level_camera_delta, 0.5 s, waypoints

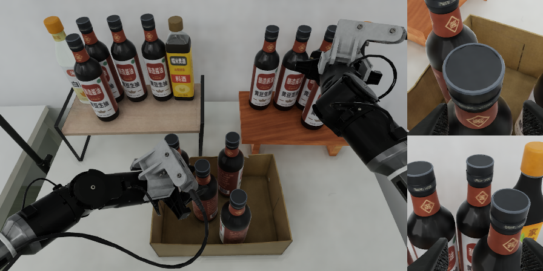R 253 341 448, 30 35 89, 95 -1 -32, 50. L -36 485 257, 71 57 40, 49 -1 -87, 51. Camera 708, -3 79 61, 100 4 0

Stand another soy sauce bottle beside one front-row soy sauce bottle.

R441534465501441508501 L516509513503499499462
